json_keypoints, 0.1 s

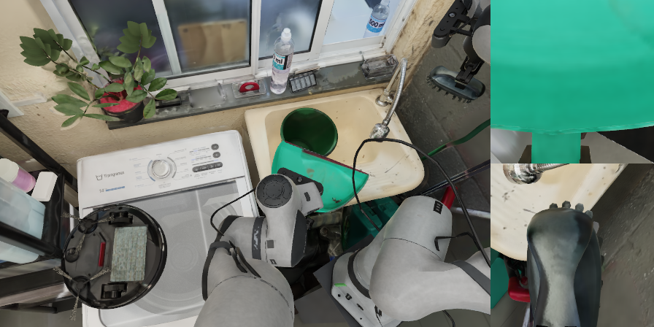R 236 -706 411, -8 -25 -97, 34 -92 21, 11. L 230 -247 105, 0 -28 -96, -87 -47 14, 29. Camera 64 15 987, 39 -24 -89, -52 -85 0
{"right": {"points": [245.1, -676.5, 527.3, 230.3, -691.8, 408.2, 241.0, -720.7, 414.7]}, "left": {"points": [230.0, -213.2, 220.2, 208.6, -258.7, 108.5, 251.8, -235.7, 101.7]}}

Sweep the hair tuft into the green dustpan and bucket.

{"right": {"points": [245.0, -674.6, 532.2, 232.1, -695.7, 414.3, 239.1, -714.4, 418.7]}, "left": {"points": [273.4, -255.9, 212.0, 253.7, -291.5, 98.6, 272.5, -284.5, 95.0]}}
